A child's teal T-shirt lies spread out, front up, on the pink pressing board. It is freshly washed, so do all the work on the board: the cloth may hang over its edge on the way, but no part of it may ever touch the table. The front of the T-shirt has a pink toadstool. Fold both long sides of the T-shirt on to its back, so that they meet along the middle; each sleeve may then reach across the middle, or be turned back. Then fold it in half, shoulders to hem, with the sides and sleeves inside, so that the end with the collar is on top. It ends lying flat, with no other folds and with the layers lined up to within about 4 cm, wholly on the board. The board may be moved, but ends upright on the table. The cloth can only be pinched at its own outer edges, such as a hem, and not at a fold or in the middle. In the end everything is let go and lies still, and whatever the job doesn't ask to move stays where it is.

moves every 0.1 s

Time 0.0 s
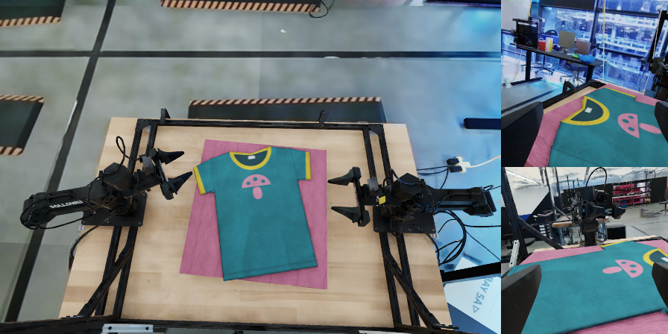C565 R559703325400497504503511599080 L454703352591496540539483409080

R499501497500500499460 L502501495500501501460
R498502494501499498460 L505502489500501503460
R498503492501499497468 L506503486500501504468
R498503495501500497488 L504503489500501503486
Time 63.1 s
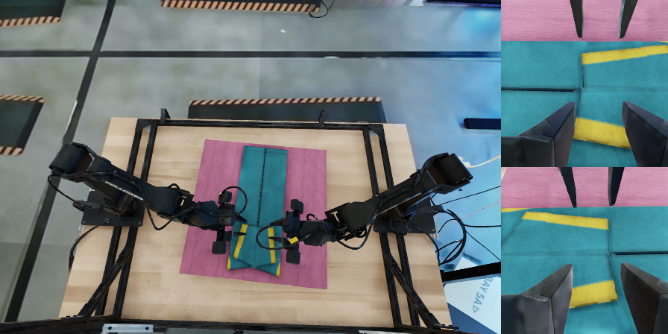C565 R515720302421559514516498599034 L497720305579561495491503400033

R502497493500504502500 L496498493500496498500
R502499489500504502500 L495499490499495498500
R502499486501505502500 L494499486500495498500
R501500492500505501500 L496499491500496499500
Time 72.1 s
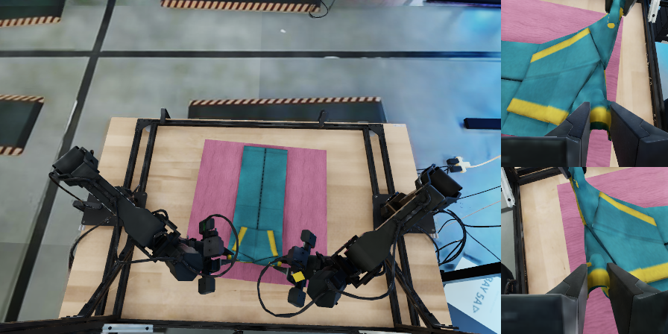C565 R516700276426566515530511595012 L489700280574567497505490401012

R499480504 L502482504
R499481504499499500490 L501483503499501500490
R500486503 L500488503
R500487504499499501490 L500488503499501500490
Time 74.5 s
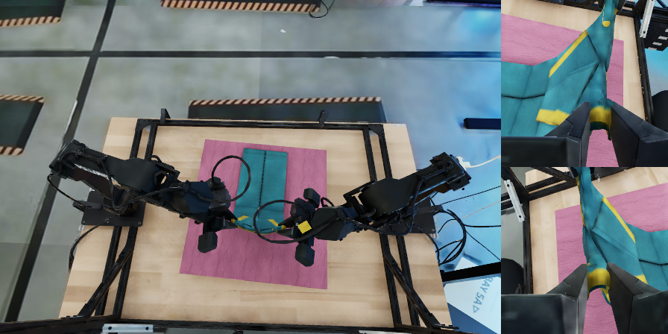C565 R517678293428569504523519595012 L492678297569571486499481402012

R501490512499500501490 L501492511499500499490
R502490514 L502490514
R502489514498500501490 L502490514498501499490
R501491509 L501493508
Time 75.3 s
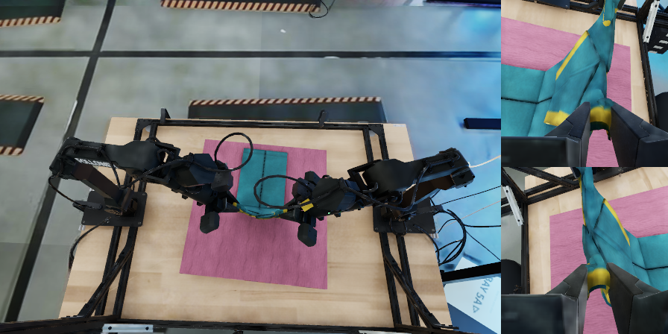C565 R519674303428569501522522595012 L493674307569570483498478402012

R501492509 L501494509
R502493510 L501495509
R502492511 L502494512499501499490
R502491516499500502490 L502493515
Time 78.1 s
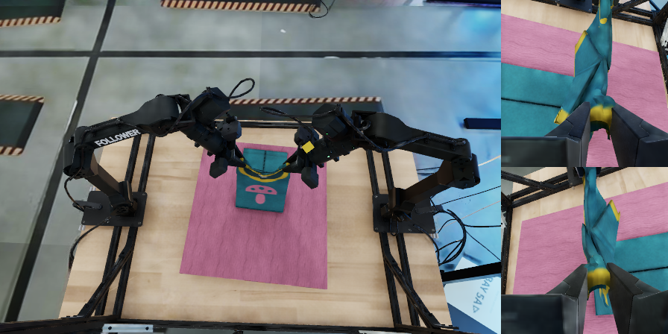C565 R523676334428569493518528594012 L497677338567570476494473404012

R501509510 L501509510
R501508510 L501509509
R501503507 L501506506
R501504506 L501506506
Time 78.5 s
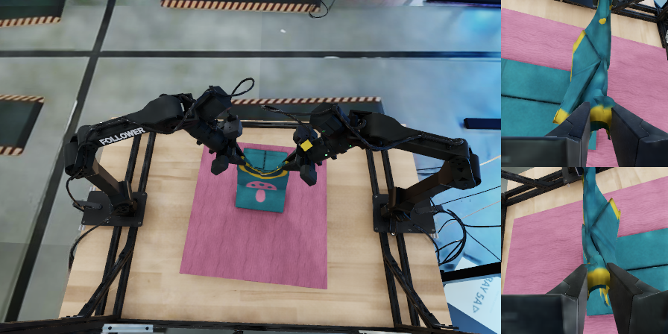C565 R523680337428569493518528594012 L497681341567570475494472404012

R502506508501499501490 L501508507501501499490
R502509510 L501510509
R501509510 L501510509
R501504506 L501506506
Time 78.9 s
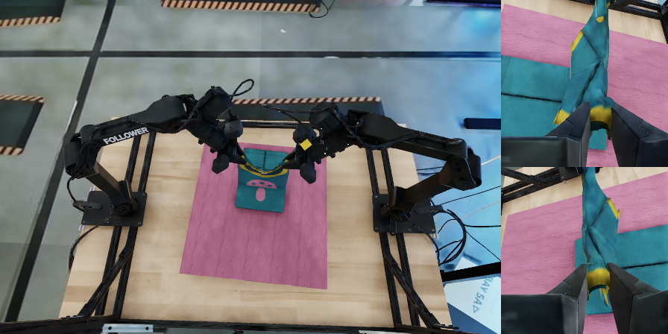C565 R524685340428569493517528595012 L497685344567570475493473404012

R501503507499500501490 L502505507499501499490
R501505509 L502506509498501499490
R501507511498499502490 L501508511
R501508511 L501509510499500500490
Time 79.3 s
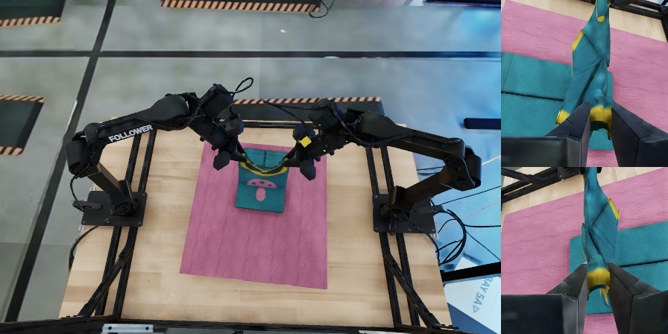C565 R524688343427568490516531594012 L498689347567569472492470405012

R501504508 L501505507
R501503507499500501490 L502504508498501499490
R501504509498500501490 L502505510
R501506513497500501490 L502508512497501499490
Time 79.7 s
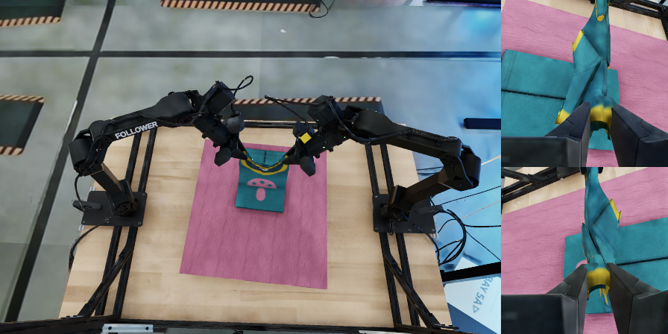C565 R525691347427567488515534593012 L498692350566568470491467406012

R501506513 L502508512
R501503508499500501490 L501504508498500500490
R500503508498500501490 L501504508498500500490
R501504510497499502490 L501505510497500500490
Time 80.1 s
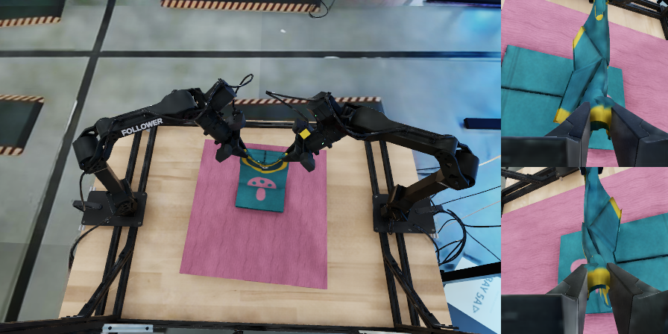C565 R525694350426566485514537592012 L499695354566567466490463407012

R501506513497499502490 L502506512497501499490
R501506513497499501490 L502506512497501499490
R500502508 L501503508
R500502508498500501490 L501503508498500500490
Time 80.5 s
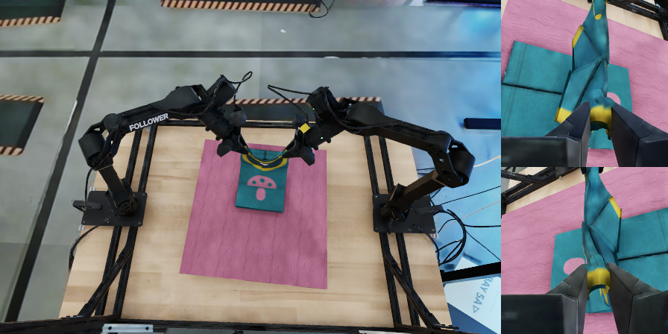C565 R526697354426565481513542590012 L499697357566566463490459409012

R501504510497500502490 L502505510496500500490
R501507513496500502490 L502507512495501500490
R501506513496500502490 L502507512496501499490
R500502508 L502503508
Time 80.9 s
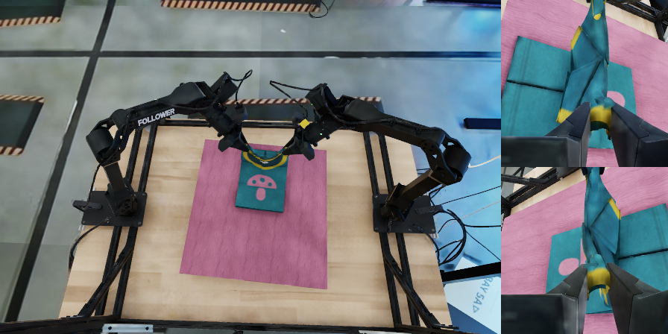C565 R526700358425562477512547587012 L500701361565563458489453412012

R501503508497500501490 L502504508497500499490
R501505510496500501490 L502505509495500500490
R501507512495500502490 L501508511494500500490
R500506512495499502490 L502508512495501500490
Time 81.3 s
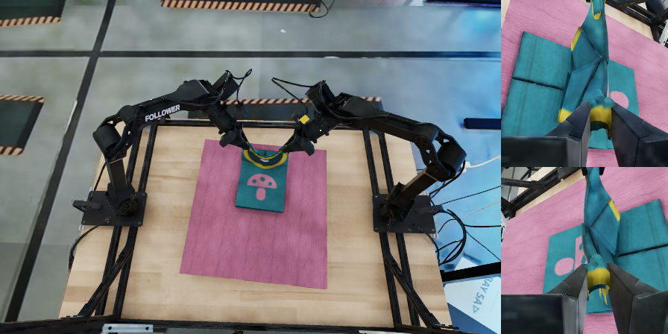C565 R527703362424559472511553584012 L500704365565560453489447416012

R500503508497500501490 L501504508
R500503507497500501490 L501504507497500500490
R501506508495500501490 L502507508494500500490
R501509511494500502490 L502509510493500500490
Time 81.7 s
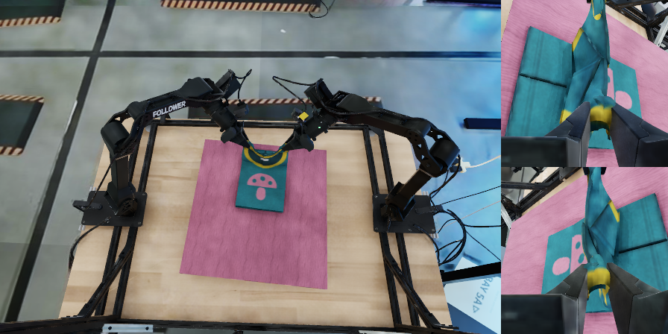C565 R527706365424556468510560580012 L501707368564557449489440420012

R501509511494500502490 L502509510493500500490
R500504507496500501490 L501505506497500499490
R500505506496500501490 L501506506496500499490
R499507507495500502490 L501508508494500500490
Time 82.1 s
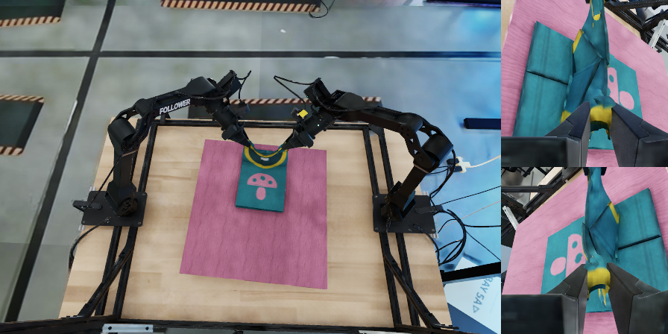C565 R528709367423552463509566575012 L501710370564553444490434425012

R501510509493500502490 L501510509492501500490
R500509509493500502490 L501510508493501500490
R500505507496500501490 L501506505496500500490
R500505506496500501490 L501506505496500500490
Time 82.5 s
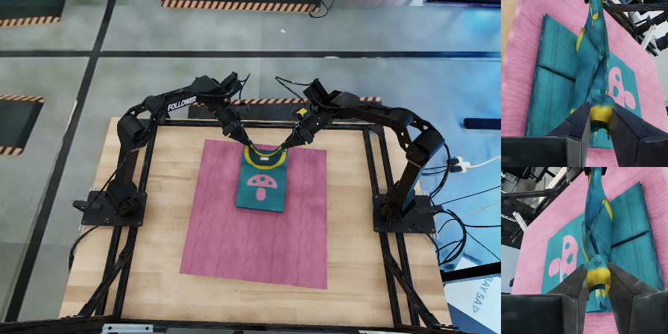C565 R528713370422547458507573568012 L501714373563548439489427432012

R500506506495500501490 L502507505495500500490
R500507507495500501490 L501508506495500500490
R500506506496500501490 L501508505495500501490
R500506506496500501490 L501508504495500501490
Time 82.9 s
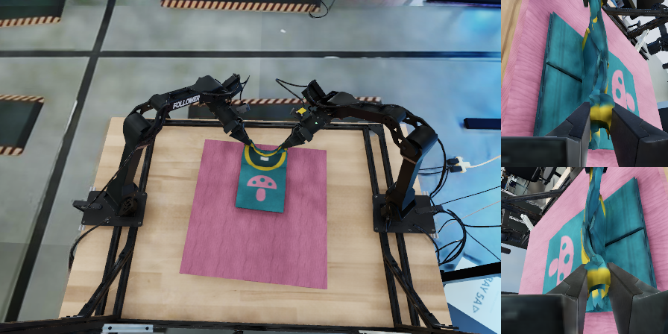C565 R528716372421542454506578562012 L501717375564543436490422438012

R500505505496500501490 L501507504496500501490
R500503505 L501506504498500500490
R500503505498500500490 L501505503498501500490
R500503505498500501490 L500505503497501500490
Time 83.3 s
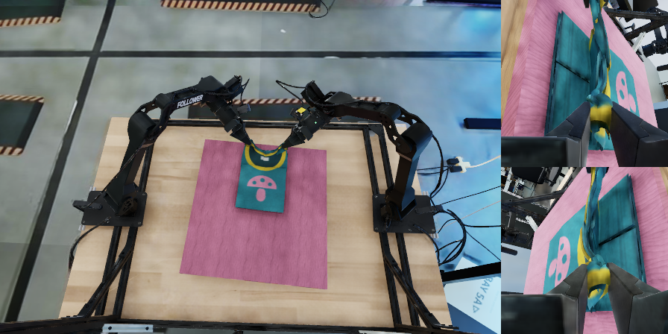C565 R528718373421539452505582557012 L502719376563540433490419443012

R499503504498501501490 L500505502497500500490
R499503504498501500490 L501505503498500501490
R500503503498500500490 L501504503498500501490
R500502504497500501490 L501504503498500500490
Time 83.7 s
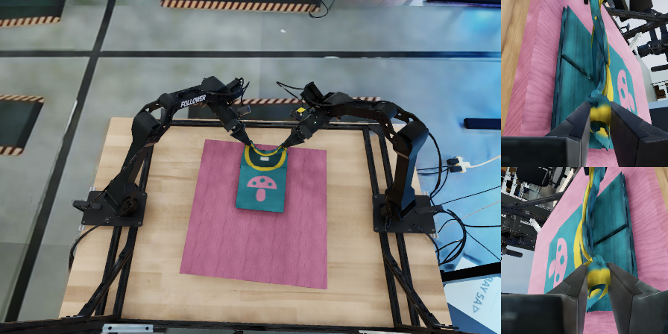C565 R528720374421536451505584554012 L502721376563537431491416447012

R500502504 L500504502498500500490
R500503504498500500490 L501504503498500500490
R500503504498500500490 L501504503497500500490
R499503503498500501490 L501504503
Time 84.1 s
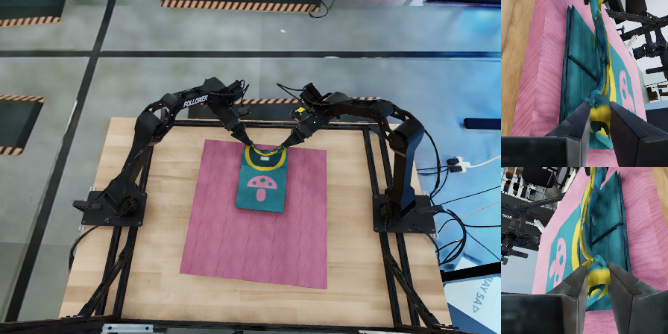C565 R529722375421533449504587550012 L502723377563534430491414450012

R500503503498500501490 L500504503498500500490
R500502504498501500490 L500504502498501500490
R500501503 L501502502
hold
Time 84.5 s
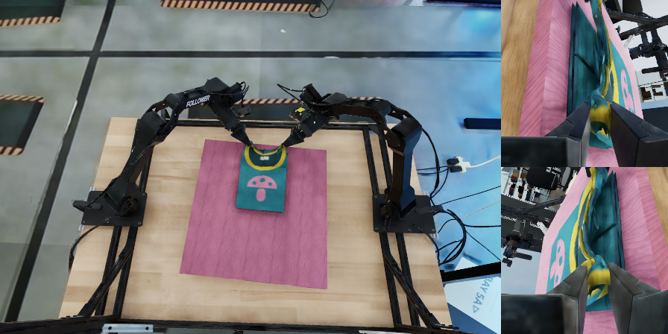C565 R529723375420531449504588547012 L502724378562532428491412453012

hold
hold
hold
hold
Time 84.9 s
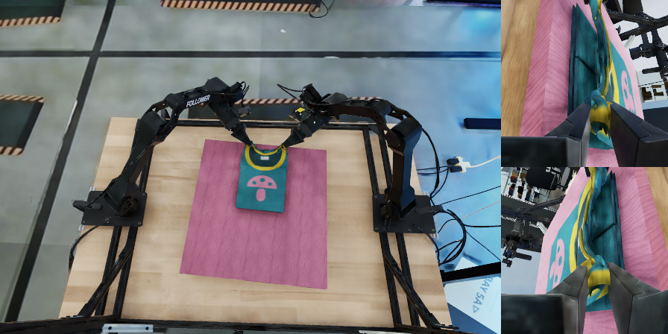C565 R529723375420532449504588547012 L502724378562532429491412453012

hold
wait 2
R500499500500500500519 L499500500500499500518
R500499500500500501519 L500499500500500500518
R499500500500500501516 L500500500500500500515
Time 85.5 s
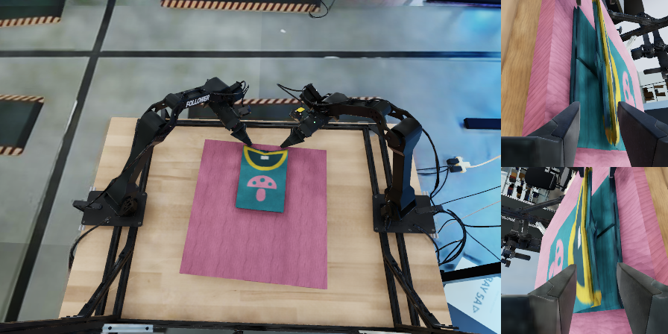C565 R529723376420532449504588548028 L502724378562533429491413452027

hold
hold
hold
hold
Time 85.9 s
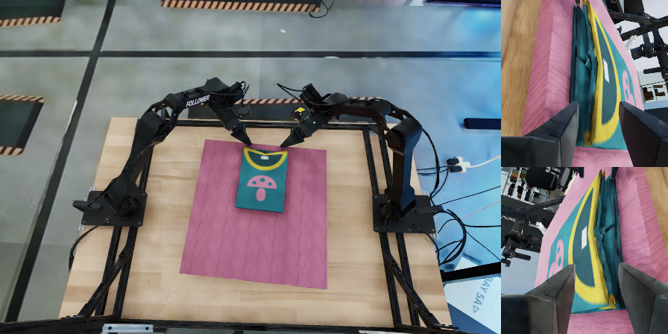C565 R529723376420532449504588548030 L502724378562533429491413452028

R505498503504500500500 L496498503504499499500
R510496507508500500500 L492496507508499499500
R512495508510500500500 L490495509509498499500
R512495505509500500500 L489494507508498499500
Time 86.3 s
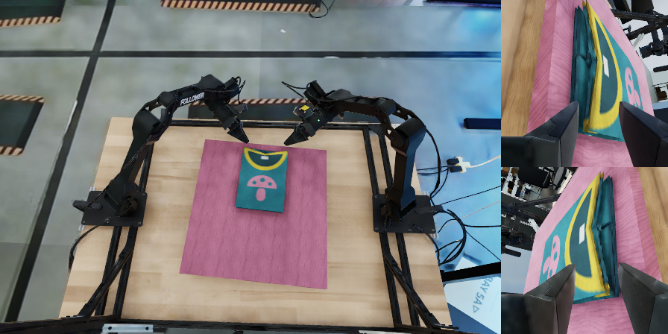C565 R532721378420536452504583556030 L499722380564538433491418444028

R511493505509500500500 L490494506509498498500
R511493504509500500500 L490494506509499498500
R511492504510501501500 L490492505509499498500
R511491502509501501500 L489491503509498498500
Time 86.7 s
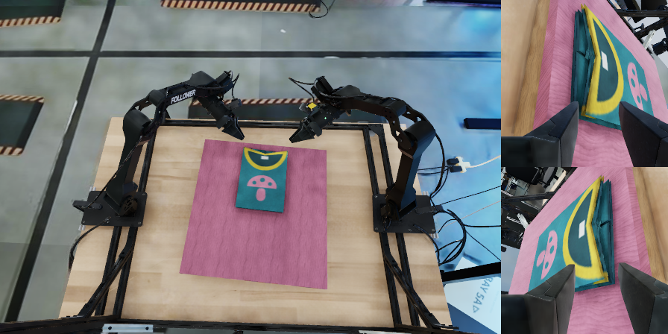C565 R537718379420542458504575566030 L495719382566544439489425434028

R510491502509500500500 L490491502509498498500
R510490501509500500500 L490490502508499498500
R510490500509500500500 L490490501508499499500
R509490499508500500500 L491490500508498499500
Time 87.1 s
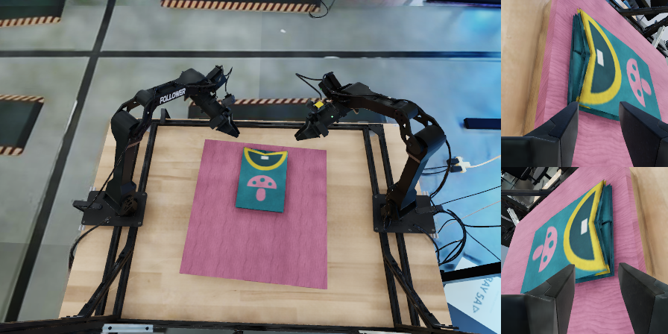C565 R540714379420546463504567575030 L491715383568549446489434426028

R505494499504500500500 L495495500505499499500
R502498500 L498498501
hold
hold
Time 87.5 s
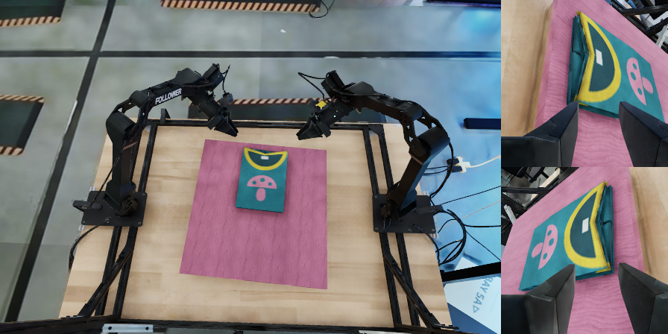C565 R541713379420547464504564576030 L490714383569550448489436424028

hold
hold
hold
hold
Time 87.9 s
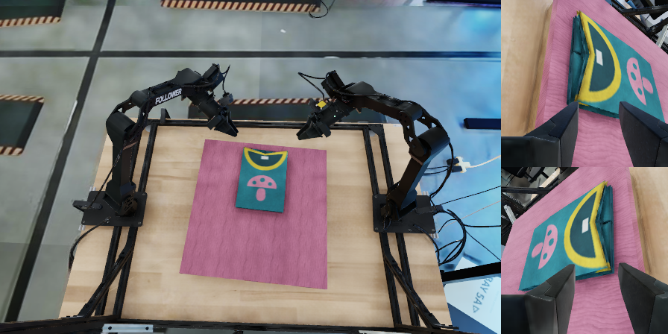C565 R541713379420547464504564576030 L490714383569550448489436424028

hold
hold
hold
hold
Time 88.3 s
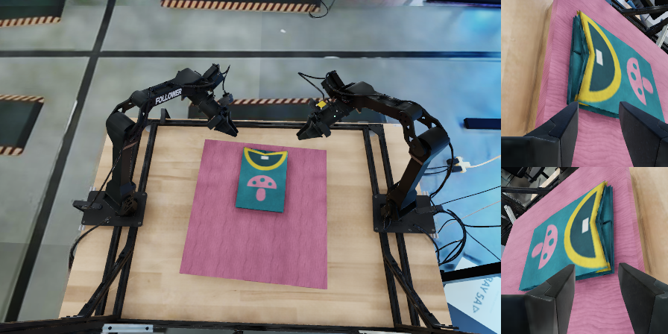C565 R541713379420547464504564576030 L490714383569550448489436424028

hold
hold
hold
hold
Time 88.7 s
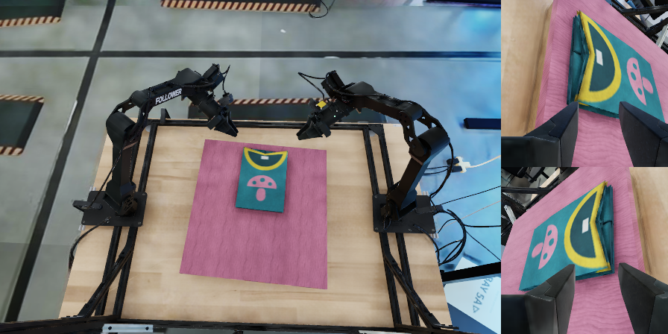C565 R541713379420547464504564576030 L490714383569550448489436424028

done
